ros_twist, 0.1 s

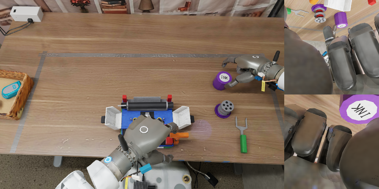R 609 -326 70, 2 17 -98, -100 4 -1, 81, tips -76 -118 231, -72 -215 231, -30 -138 134, -6 -138 134, 8 -149 123. L 309 -58 198, 6 -35 -93, 97 -19 14, 58, tips -72 131 223, -72 202 224, -35 150 122, -17 156 123, 5 158 114. Camera 182 13 778, 44 1 -90, 1 -100 -1

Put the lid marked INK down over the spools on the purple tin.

right_twist: {linear: {x: 0.000, y: 0.000, z: -0.037}, angular: {x: 0.00, y: 0.00, z: 0.00}}
right_gripper: {position: 0.083}
right_thumb: {thumb_x: 0.000, thumb_y: 0.000, thumb_z: 0.000}
right_index: {index_x: 0.000, index_y: 0.000, index_z: 0.000}
right_middle: {middle_x: 0.000, middle_y: 0.000, middle_z: 0.000}
right_ring: {ring_x: 0.000, ring_y: 0.000, ring_z: 0.000}
right_little: {little_x: 0.000, little_y: 0.000, little_z: 0.000}
left_twist: {linear: {x: 0.000, y: 0.000, z: 0.000}, angular: {x: 0.00, y: 0.00, z: 0.00}}
left_gripper: {position: 0.060}
left_thumb: {thumb_x: 0.000, thumb_y: 0.000, thumb_z: 0.000}
left_index: {index_x: 0.000, index_y: 0.000, index_z: 0.000}
left_middle: {middle_x: 0.000, middle_y: 0.000, middle_z: 0.000}
left_ring: {ring_x: 0.000, ring_y: 0.000, ring_z: 0.000}
left_little: {little_x: 0.000, little_y: 0.000, little_z: 0.000}
